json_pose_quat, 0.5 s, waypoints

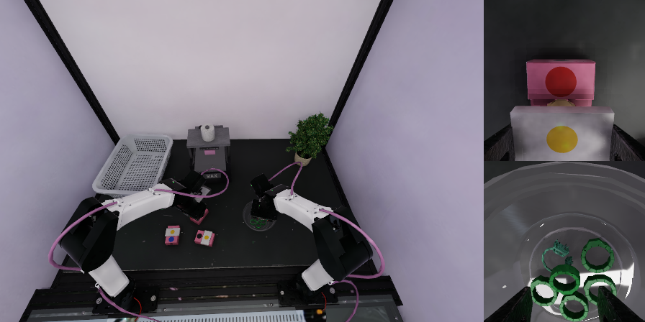R 274 -163 48, 21 12 -97, -16 -98 -15, 39. L 294 97 55, 20 -14 -97, -53 -85 1, 53. Camera -113 -54 847, 65 -4 -76, -4 -100 2
{"right": {"position": [0.274, -0.163, 0.048], "rotation": [0.070, -0.989, 0.086, -0.100], "gripper": 0.039}, "left": {"position": [0.294, 0.097, 0.055], "rotation": [0.041, 0.955, -0.271, 0.115], "gripper": 0.053}}

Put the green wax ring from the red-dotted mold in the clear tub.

{"right": {"position": [0.274, -0.163, 0.082], "rotation": [0.074, -0.988, 0.086, -0.101], "gripper": 0.040}, "left": {"position": [0.294, 0.099, 0.047], "rotation": [0.033, 0.956, -0.269, 0.115], "gripper": 0.047}}
